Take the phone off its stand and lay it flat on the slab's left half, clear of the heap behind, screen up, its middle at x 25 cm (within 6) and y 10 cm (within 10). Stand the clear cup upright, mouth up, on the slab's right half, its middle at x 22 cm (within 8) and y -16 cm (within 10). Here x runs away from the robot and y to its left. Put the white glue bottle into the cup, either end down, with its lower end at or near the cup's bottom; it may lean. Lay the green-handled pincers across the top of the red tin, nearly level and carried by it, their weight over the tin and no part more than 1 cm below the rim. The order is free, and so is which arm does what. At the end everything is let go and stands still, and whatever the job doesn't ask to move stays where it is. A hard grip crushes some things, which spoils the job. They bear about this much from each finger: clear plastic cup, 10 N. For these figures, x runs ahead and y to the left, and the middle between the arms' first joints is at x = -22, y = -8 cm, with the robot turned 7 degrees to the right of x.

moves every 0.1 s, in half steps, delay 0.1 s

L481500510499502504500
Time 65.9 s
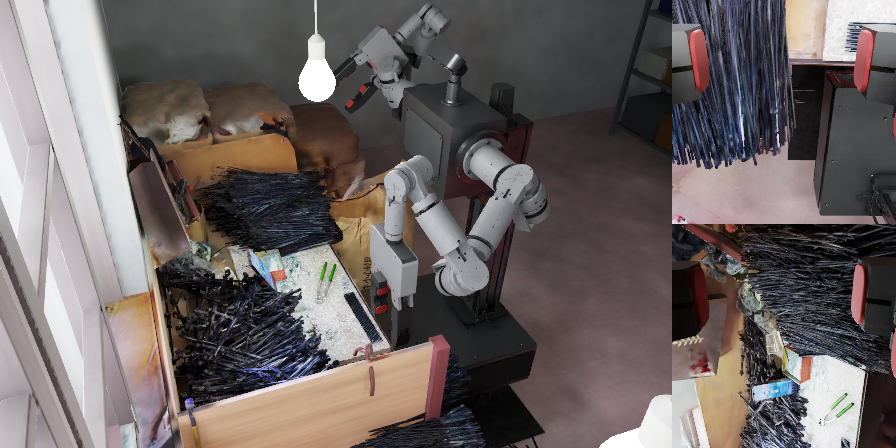C535 R503718772429564472561576520106e580704840 L533784539501600502469498595106e573720512

L464500513496504507500
L432500528494510516500e486478504
L406500539491512522500e478478510
L391500547490512526500
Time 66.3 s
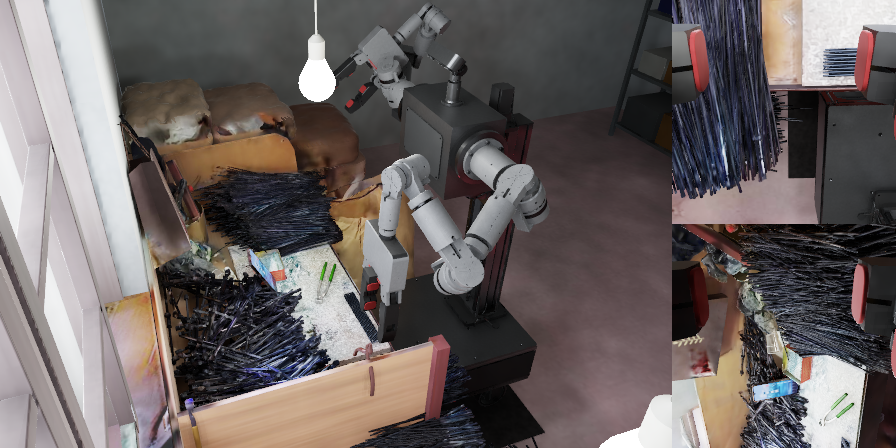C535 R503718772429564472561576520106e580704840 L522785544493600500474498597106e570720514

L387500549489510528500
L383498556490508529500
L387496557492506530500
L389494562493504532500
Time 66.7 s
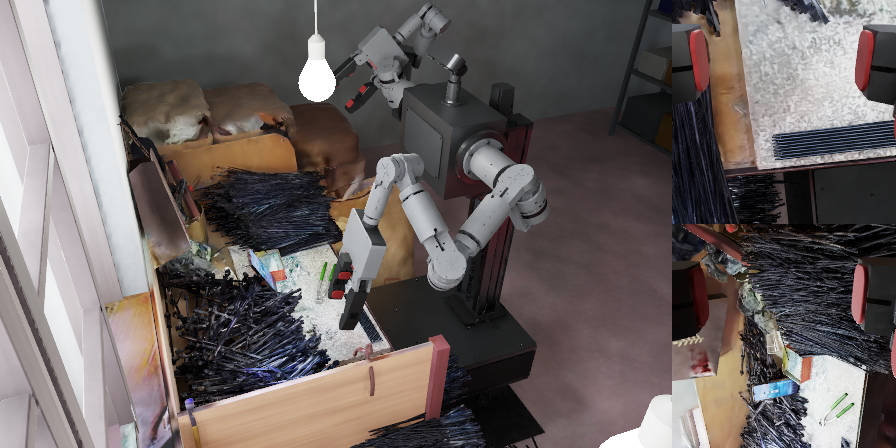C535 R503718772429564472561576520106e580704840 L497785557472596494482500598106e563722522

L390492563495502533500
L393490566496500534500e475556561
L395488570498500536500e481570569
L409492572499500534500
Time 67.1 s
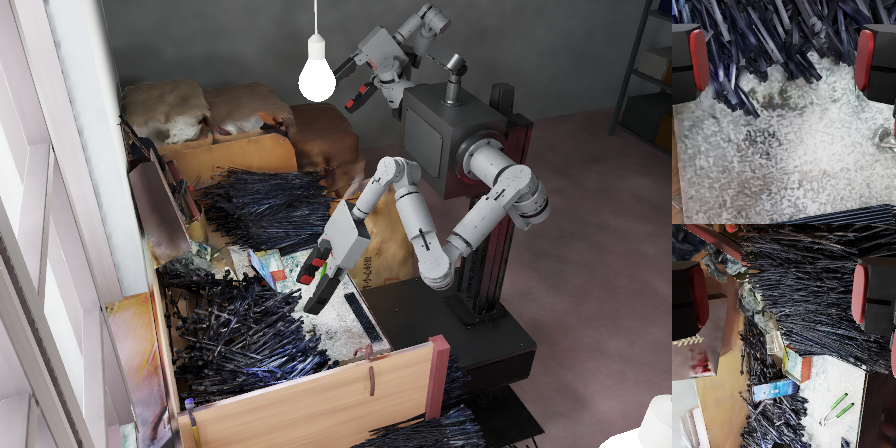C535 R503718772429564472561576520106e580704840 L474784572449586493484499599106e557730533

L419492570501498535500
L440494561502498531500e509568553
L453496552501498525500e518582567
L463500550501496523500
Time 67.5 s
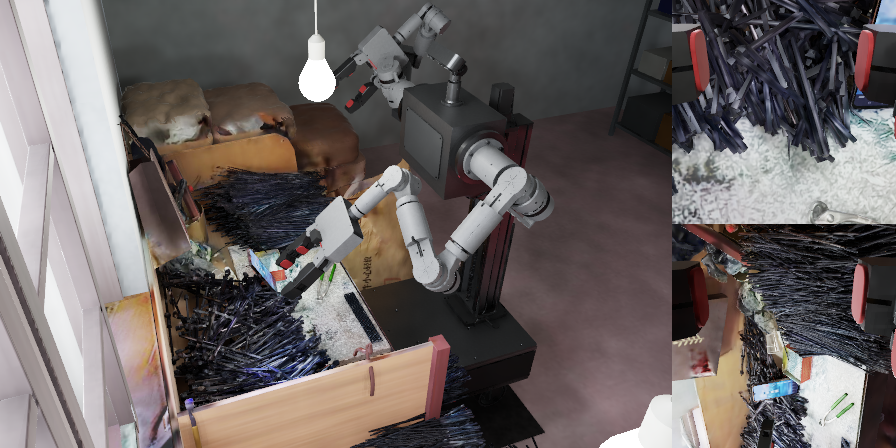C535 R503718772429564472561576520106e580704840 L459782588430571494485494599106e558744545

L470502551503496521500
L479506554503498521500e565602604
L486512555503498521500e586600611
L498524560501498520500
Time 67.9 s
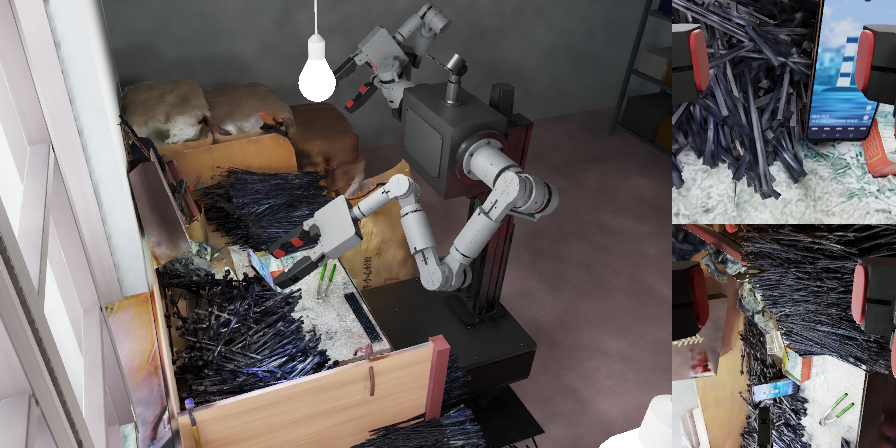C535 R503718772429564472561576520106e580704840 L453783600419559494485489598106e569764564

L504528562500498518500
L509532559497498516500
L513538563496500513500
L514534545498500509500
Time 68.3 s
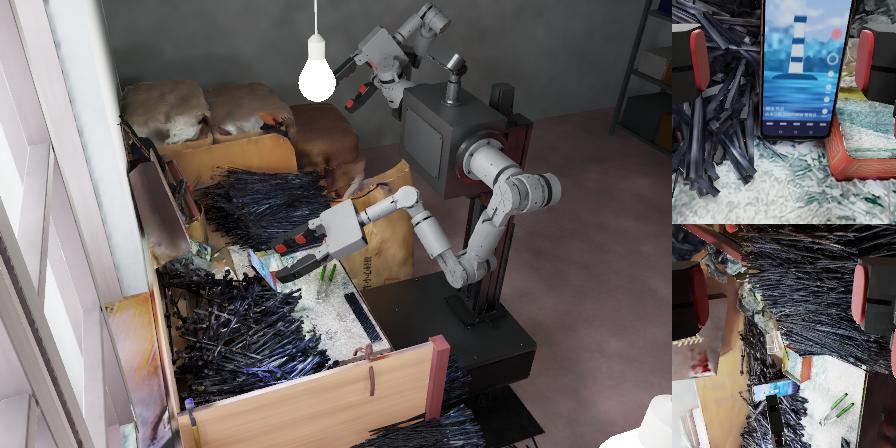C535 R503718772429564472561576520106e580704840 L454788614412547493485487598106e590777584

L510522528497500506500
L503512511
hold
hold
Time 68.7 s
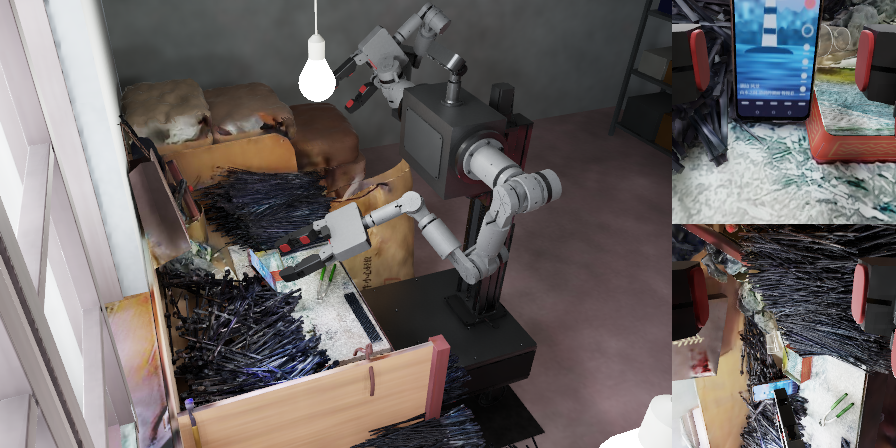C535 R503718772429564472561576520106e580704840 L456792620411544493486487598106e599779591

L500502497
L500502497
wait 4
L481508497496496499500
L463516494493492496500
L453516493490492496500
L450514493490492496500
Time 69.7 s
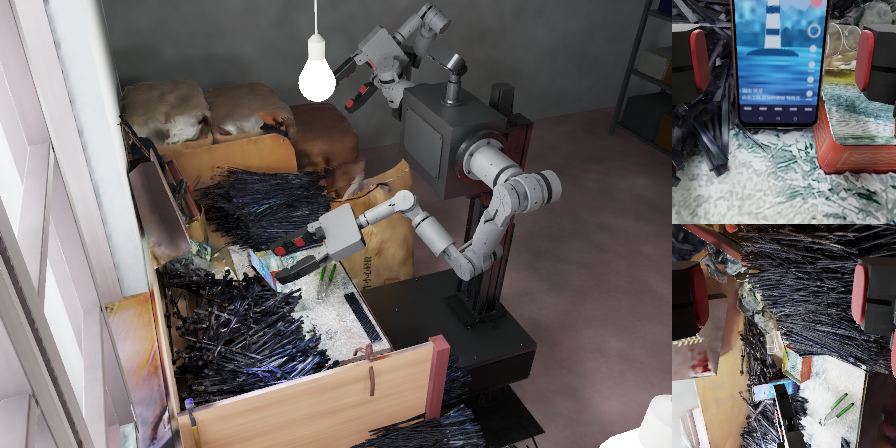C535 R503718772429564472561576520106e580704840 L451795619412546488483492598106e595777593

L456516493494496497500
L460512494
L470514495
L477510498
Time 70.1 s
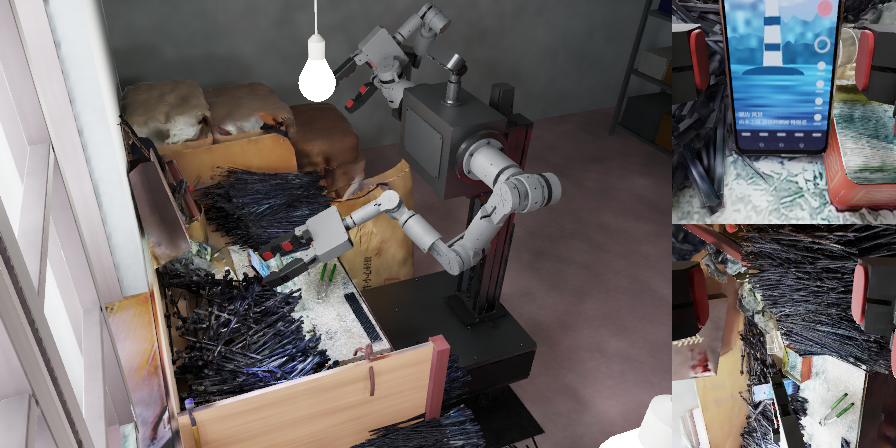C535 R503718772429564472561576520106e580704840 L442798617413546484480496598106e587774595

L487506499500500500460
L497500500500500500460
L500500500500500500460
L499498501500500500460
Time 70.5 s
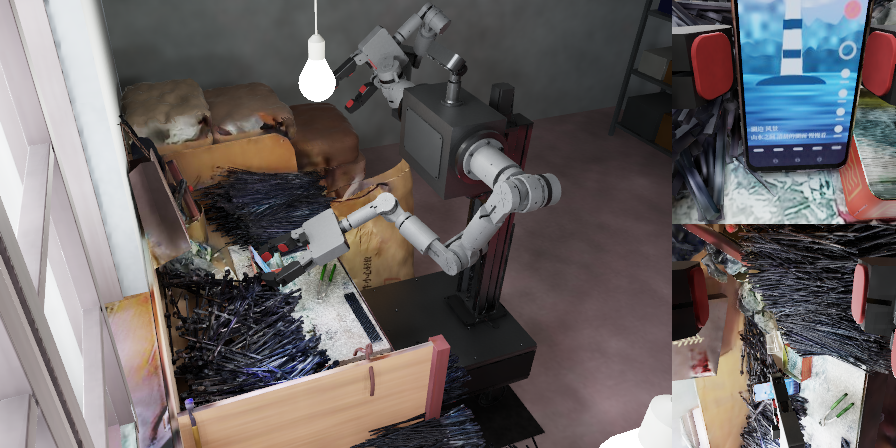C535 R503718772429564472561576520106e580704840 L440800617413547484480496598061e585773594

L499500501500500500460
L500500500500500500460
L500498500500500500460
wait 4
L496488499
L489476498
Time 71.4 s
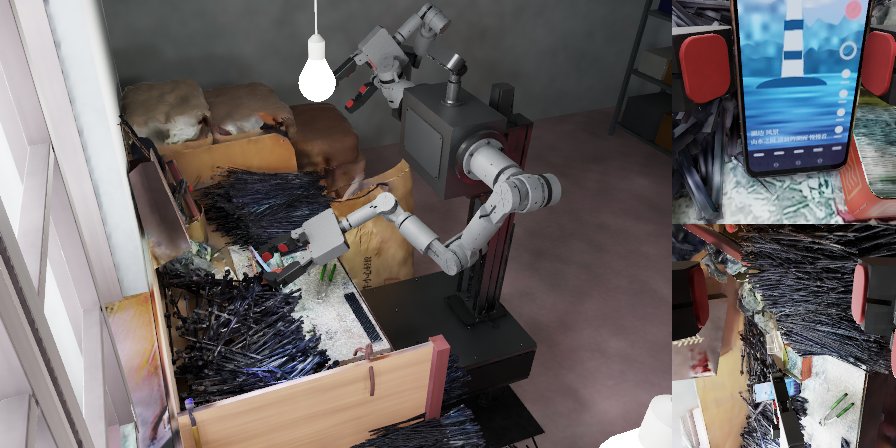C535 R503718772429564472561576520106e580704840 L440800617413547484480496598057e584773593

L487466496
L490460496
L493466496
L494474497
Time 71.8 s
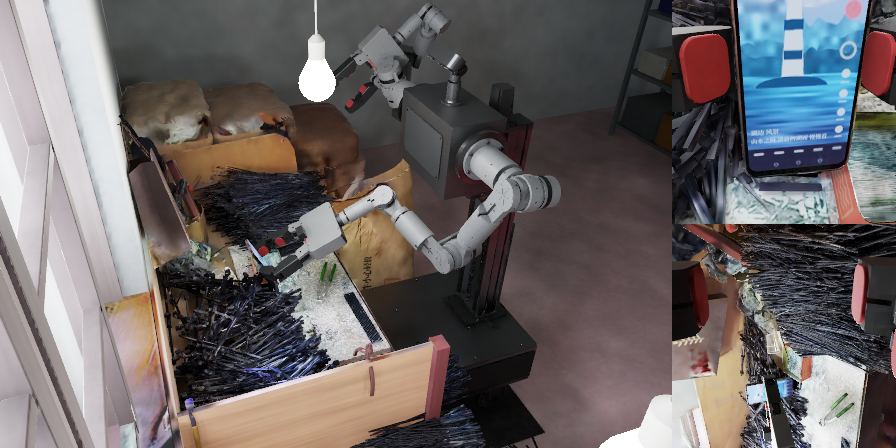C535 R503718772429564472561576520106e580704840 L438793616413547484480496598057e579770592

L499488499
hold
hold
hold
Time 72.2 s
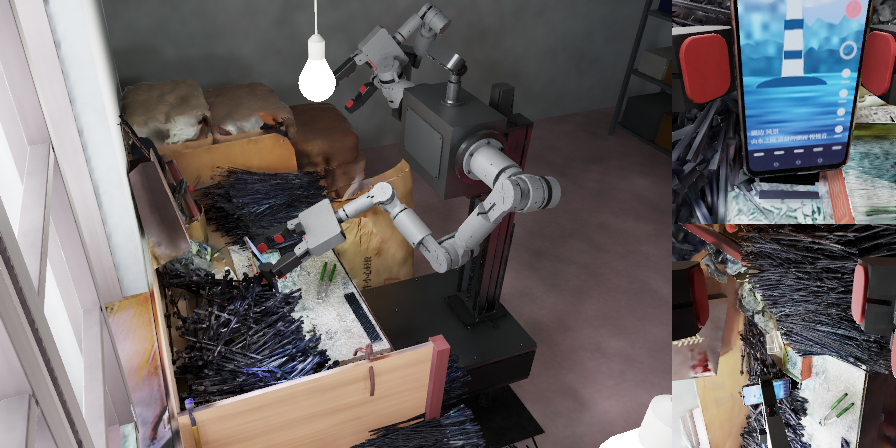C535 R503718772429564472561576520106e580704840 L437791616413547484480496598057e577769591

L519490493
L539482484
L562476470495508493490
L580476459494514486490
L575494455489524477490
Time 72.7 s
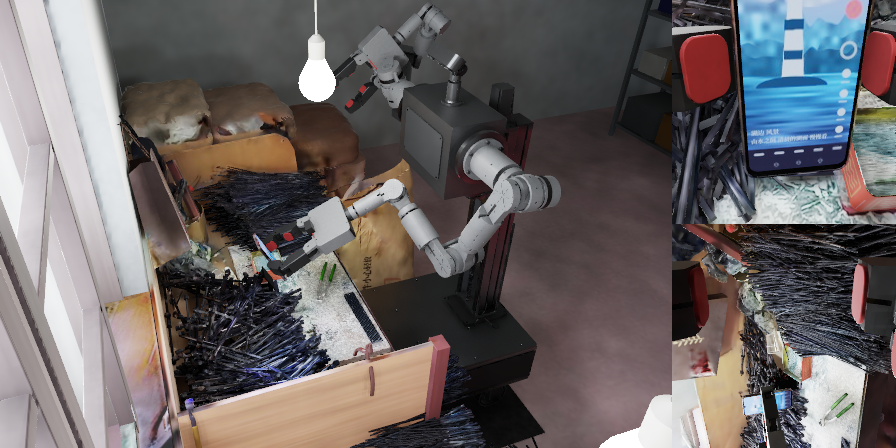C535 R503718772429564472561576520106e580704840 L447786611414549486484499599057e579771588

L564504458485532468490
L559510461484538464490
L557514463482540463490
L557510463482542463490e425438431
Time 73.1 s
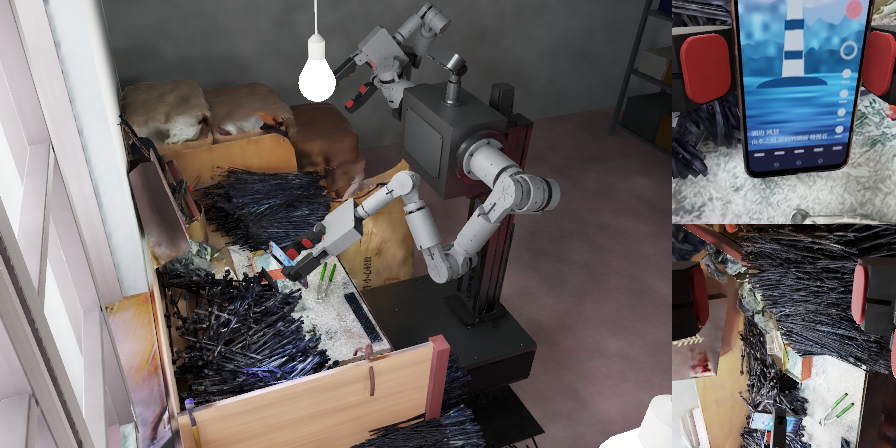C535 R503718772429564472561576520106e580704840 L461787602426567499509511599057e573768578

L557512463482540463490e426426421
L562512464481544461490
L563510454479544460490
L563506454481546459490e445400432
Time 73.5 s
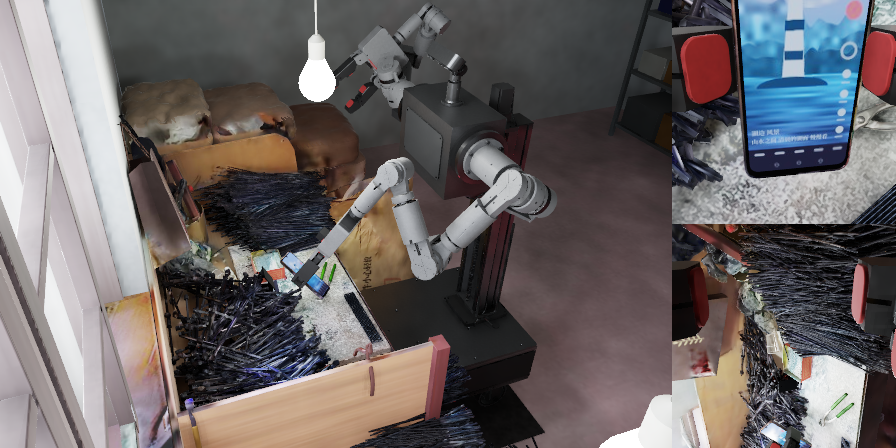C535 R503718772429564472561576520106e580704840 L473789593449586508543517589057e558753565

L564508455479546457490e452394428
L564506452479546457490
L564506452479546457490
L560534460481540461490e478426480
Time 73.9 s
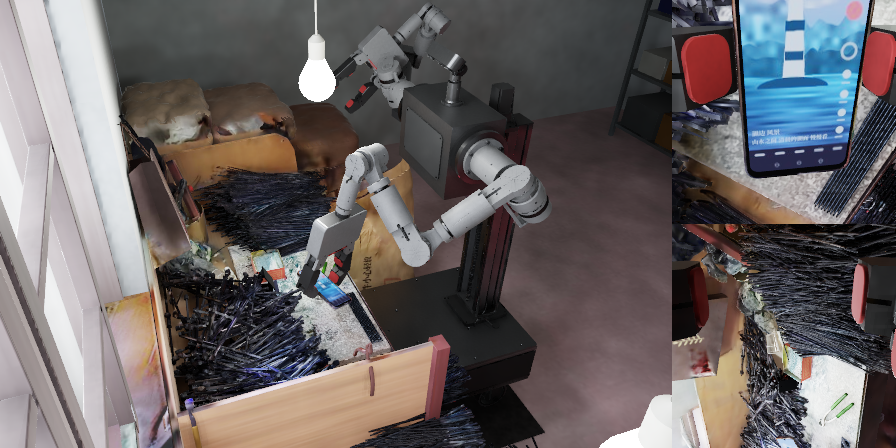C535 R503718772429564472561576520106e580704840 L486792583481598505575511565057e549734555

L552554463482538466490e487448488
L527568481493522481490
L511578491498506493490
L503564500
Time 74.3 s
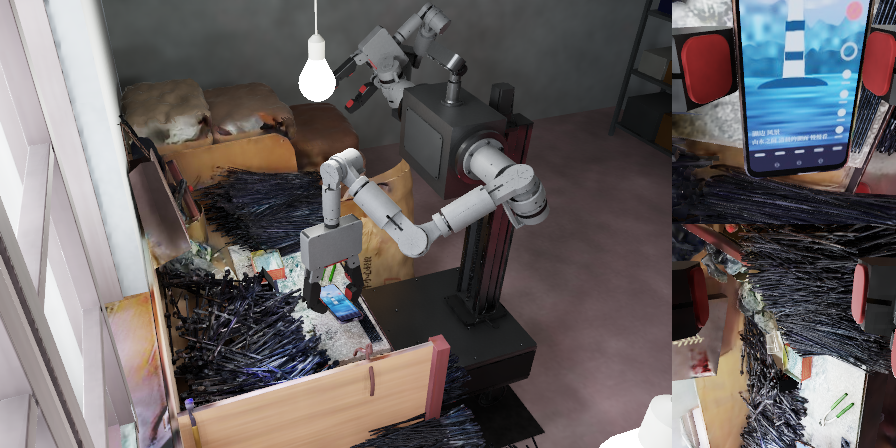C535 R503718772429564472561576520106e580704840 L494804577501600498588500547057e546726552

L501548499
L500538500
L500536500
L501530499
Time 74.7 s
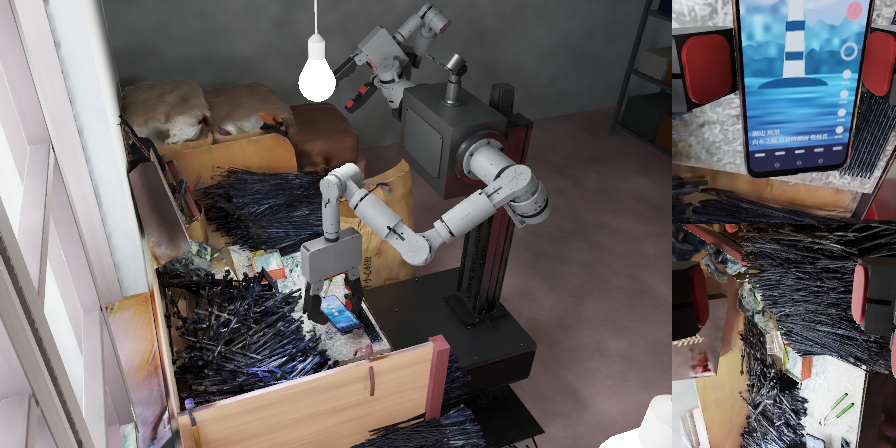C535 R503718772429564472561576520106e580704840 L495814577501600498588500547057e549731552

L501526499e506506490
L501514501500500500540e502498491
L503502500500500500540
L501498499500500500540
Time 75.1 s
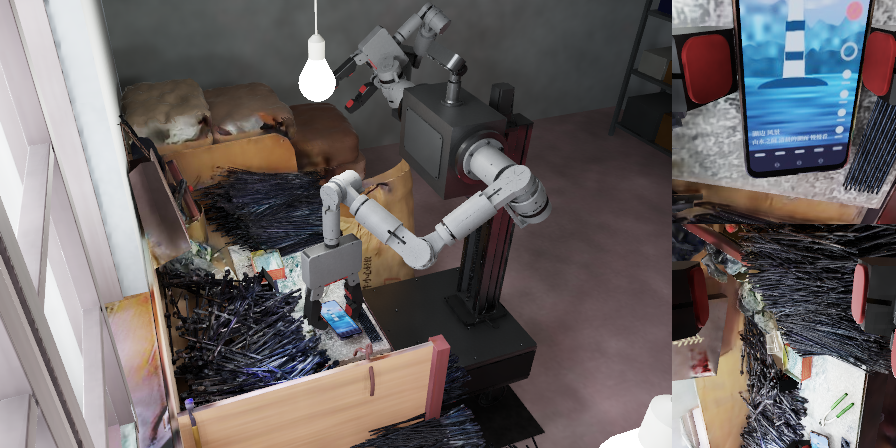C535 R503718772429564472561576520106e580704840 L495818577501600498588500547074e550733551

L499500499500500500517
L500502500500500500527
hold
hold
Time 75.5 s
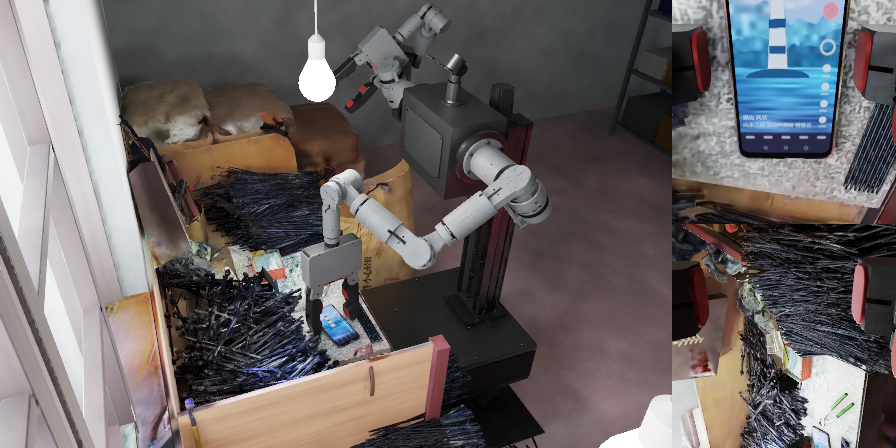C535 R503718772429564472561576520106e580703840 L495818577501600498588500547106e549732550

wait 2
R491508489502494491500 L500476500
R480514477505488486500 L501450499
R468522461509480475500 L511414488
R460532448512474468500 L520388478
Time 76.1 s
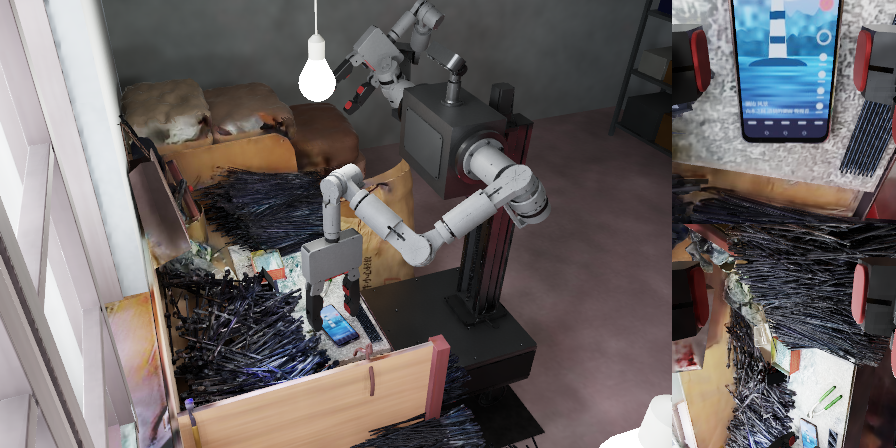C535 R501720769436571469566571526106e578697840 L495810577501600498588500547106e549729550

R459536447512472468500 L538394451
R460536446513472471500 L557406430
R462536437514468478500 L556426432
R465538431513466482500 L550440440e522462439
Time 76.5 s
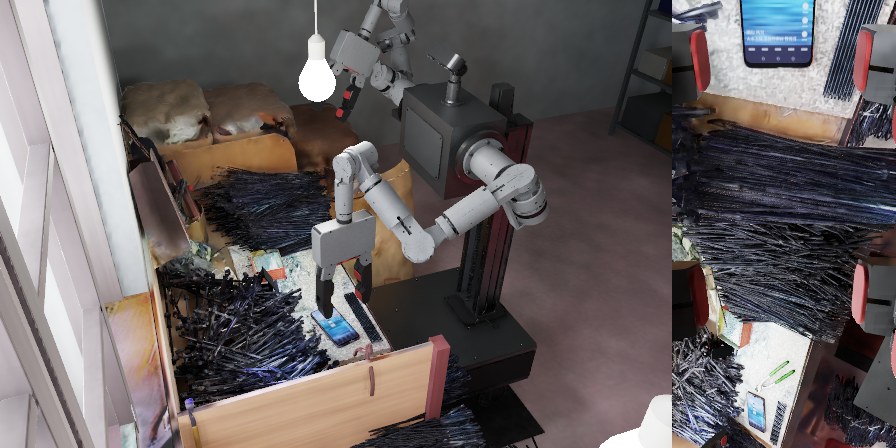C535 R492727757460585465571552547106e569675837 L504790566501600498588500547106e549722542

R469542424516462488500 L534460458e520462445
R471544415518456492500 L524472473
R475546405518450495500 L511488488
R477552394520444499500 L503498497
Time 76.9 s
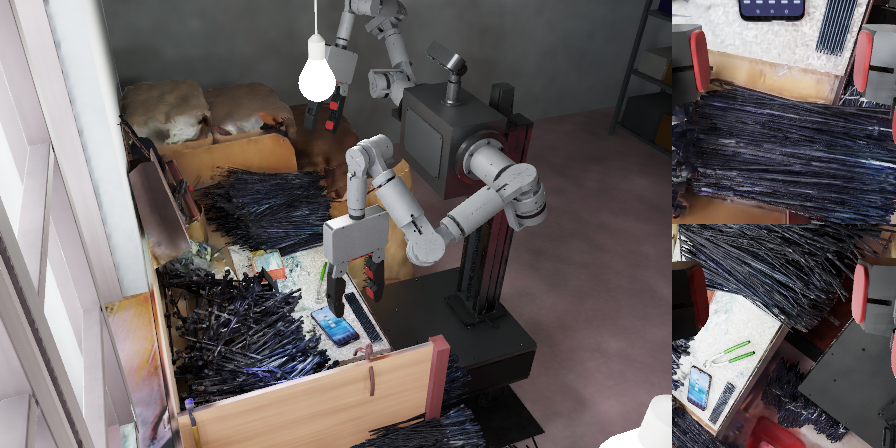C535 R485735740477592467556540573106e555652824 L511782558501600498588500547106e553716534

R485554388520440502500 Le508480483
R489554389519440503500 Le507476480
R493552384516438506500
R495554386515438508500
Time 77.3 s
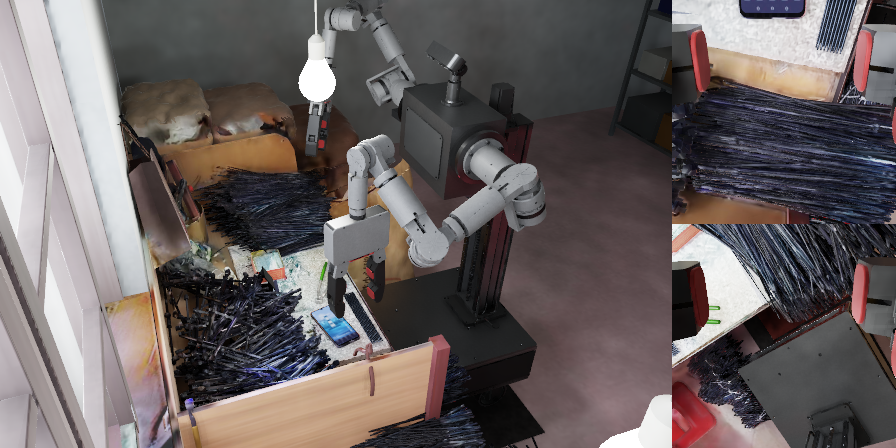C535 R481746717488596473517529594106e534636802 L511782558501600498588500547106e554714531

R500556382515438508500
R503556382512438508500
R506556382509438508500
R506554382508440509500 Le504486490
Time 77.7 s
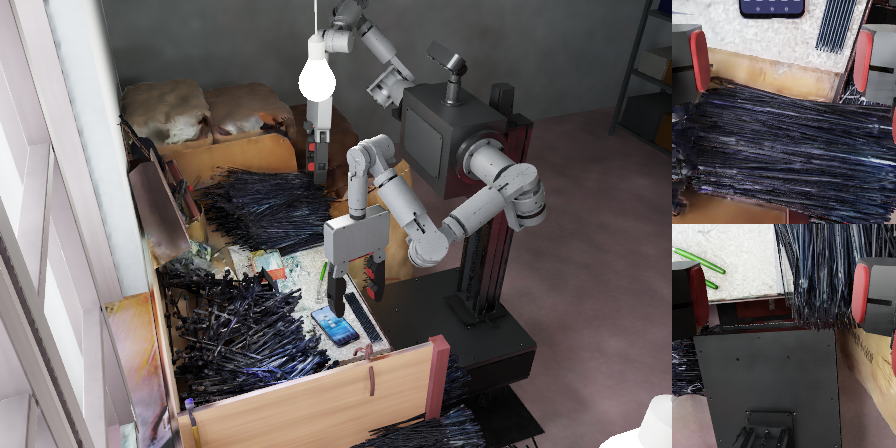C535 R481757692494597478472520594106e516634777 L511782558501600498588500547106e554714531

R509558385506442511500 Le504484490
R512558385503442511500
R515558384503444511500
R515558382503446511500e482546385
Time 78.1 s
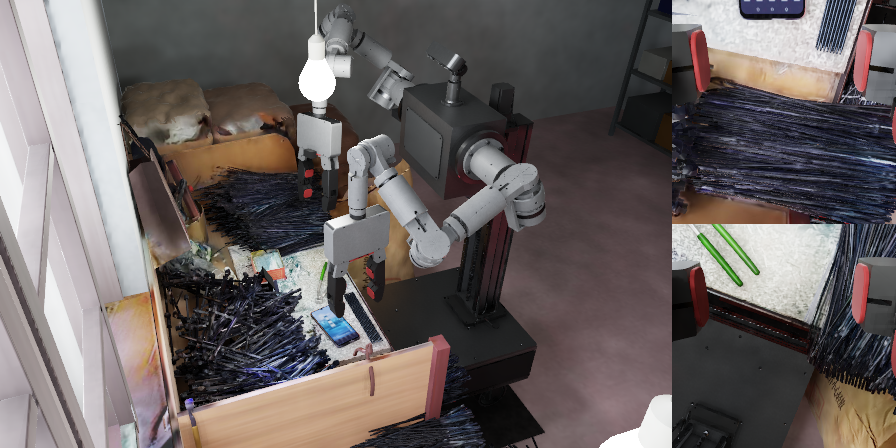C535 R482769667495598480433512573106e505640753 L511782558501600498588500547106e554712530

R518560384501448511500e487552392
R519562386498450511500
R514560389498456511500
R518564390498458511500
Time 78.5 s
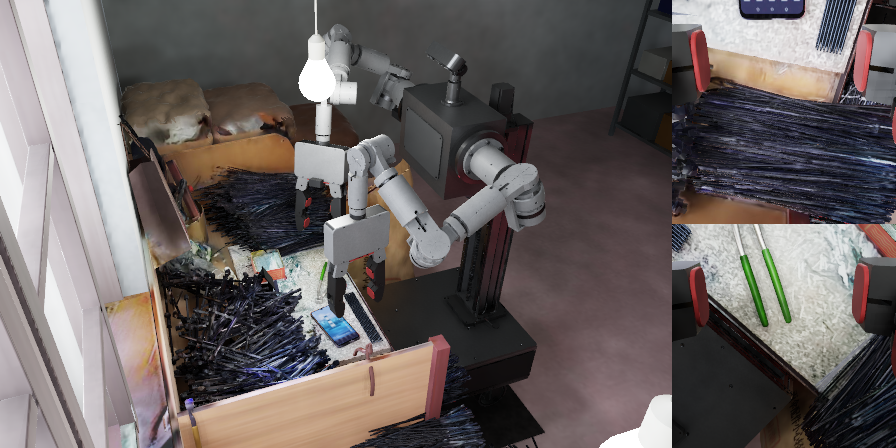C535 R485781642494597478410505544106e501652732 L511782558501600498588500547106e554712530

R517572418498466509500e484576437
R516582440497474506500e478580453
R505578464499486504500
R502580483500494503500
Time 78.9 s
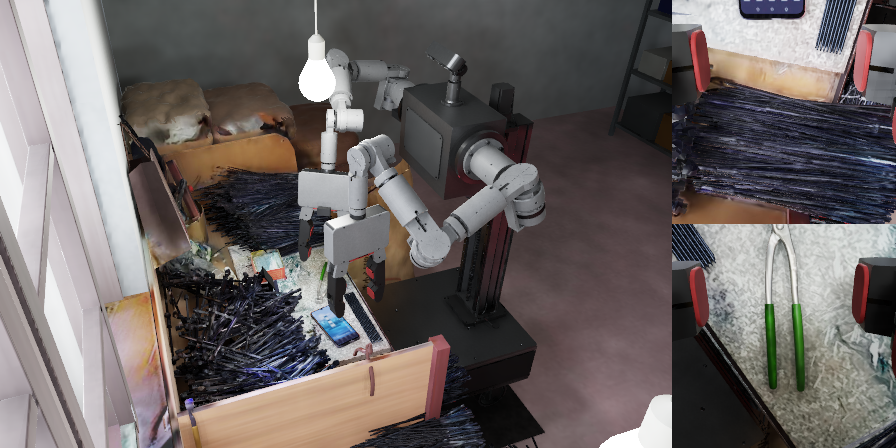C535 R488796626494597475402500522106e498666718 L511782558501600498588500547106e554712530

R500558494
R503540497e479540500
R500520500e480530504
R500506500
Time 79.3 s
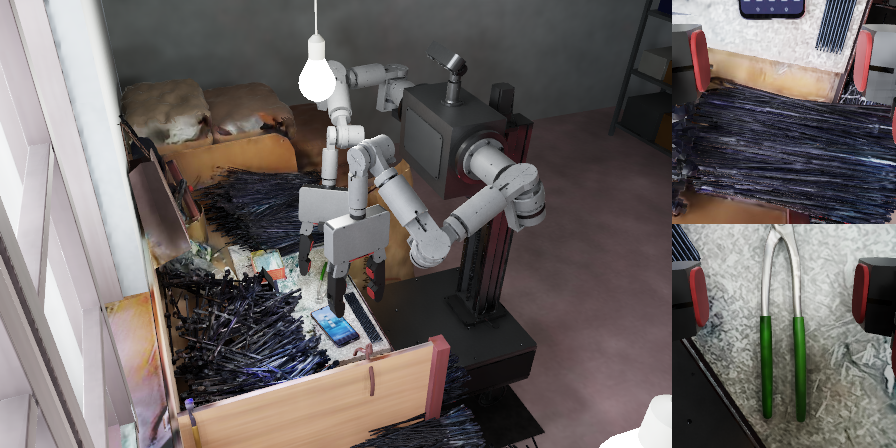C535 R488807624493596475402499520106e496674715 L511782558501600498588500547106e554712530

hold
hold
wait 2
R500518503
R499534504
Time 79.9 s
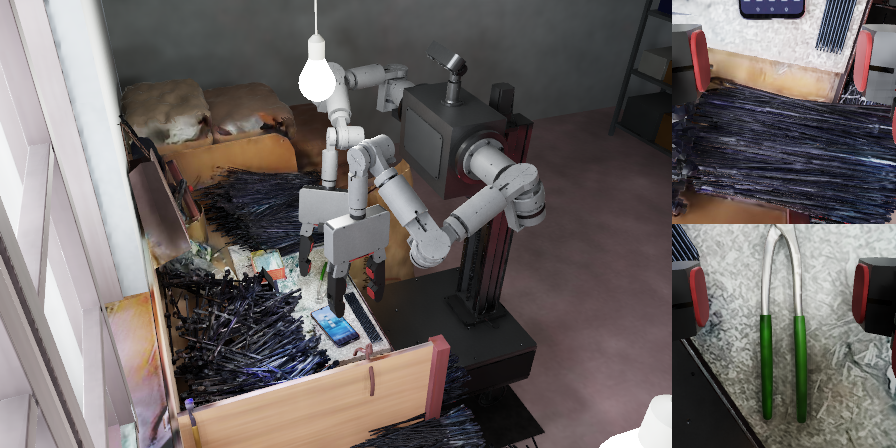C535 R488808624494596475402499520106e495676716 L511782558501600498588500547106e554712530

R497536506
R497530503e483530504
R500516500e486524506
R499506501
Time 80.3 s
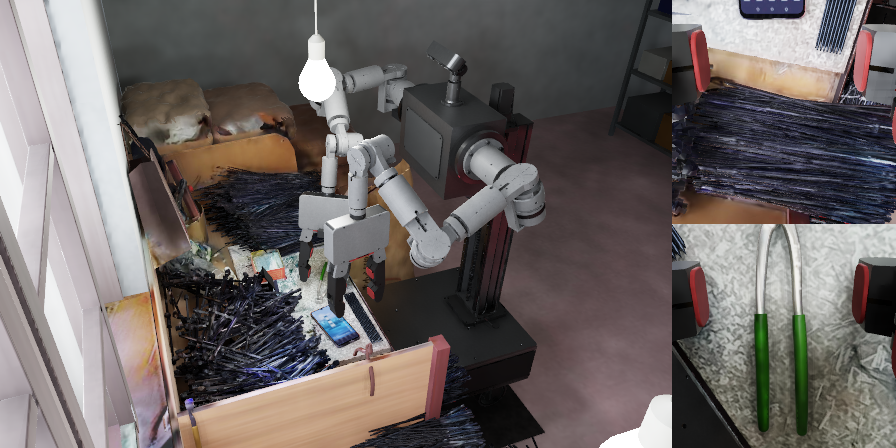C535 R488815625494597475402499520106e494680716 L511782558501600498588500547106e554712530

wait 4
R500502500
R500504500
R500504500
R500504500
R500506500e492514503
R500506500e492514503
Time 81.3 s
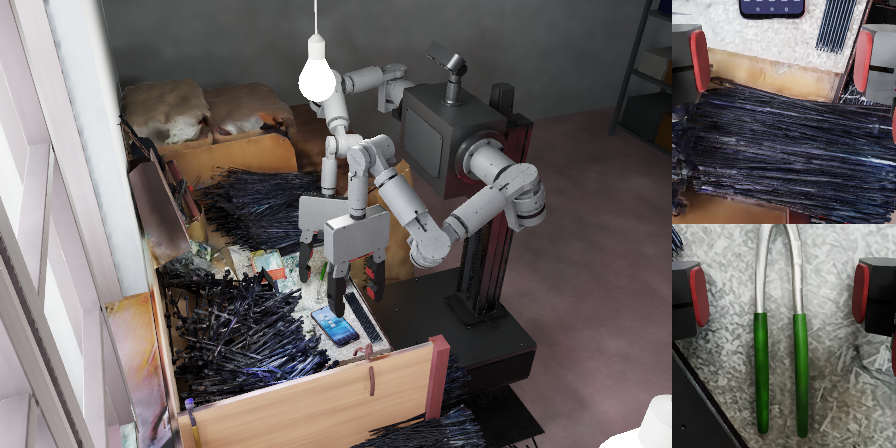C535 R488816625494597475402499520106e493681716 L511782558501600498588500547106e554712530

R500504500
R500504500
R500506500
R500506500
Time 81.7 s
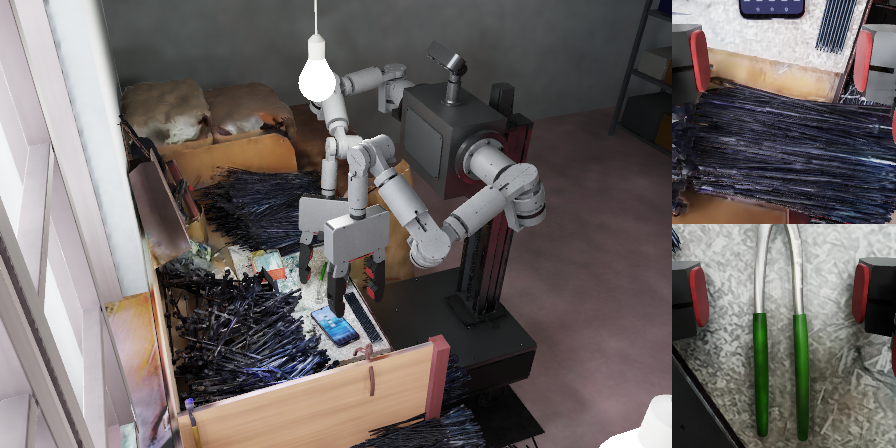C535 R488817625494597475402499520106e492683716 L511782558501600498588500547106e554712530

R500504500
R500504500
R500506500
R500504500
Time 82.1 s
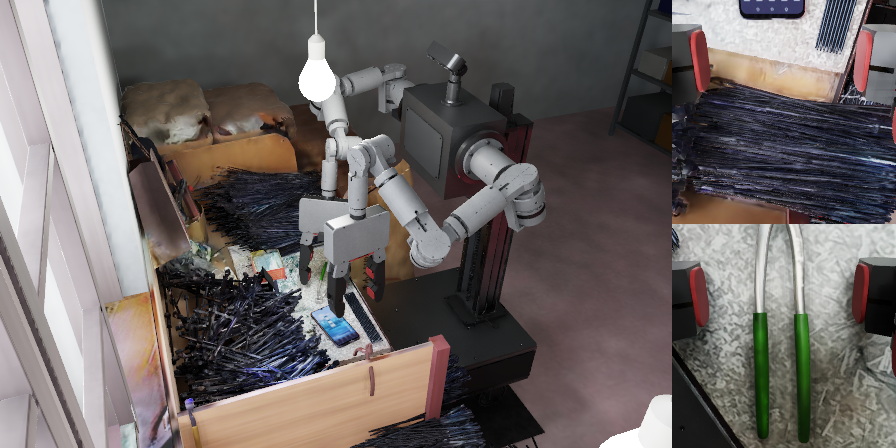C535 R488818625494597475402499520106e492683716 L511782558501600498588500547106e554712530

R500504500
R500500500
R500500500
R500500500
R499496501
R500496503
hold
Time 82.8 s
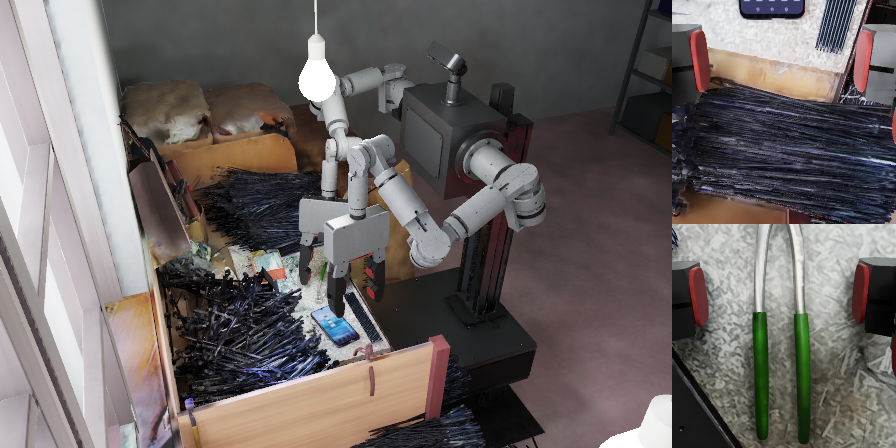C535 R488818625494597475402499520106e492684716 L511782558501600498588500547106e554712530

hold
hold
R500502497500500500479
R500502497501500499479
R500502497501500499490
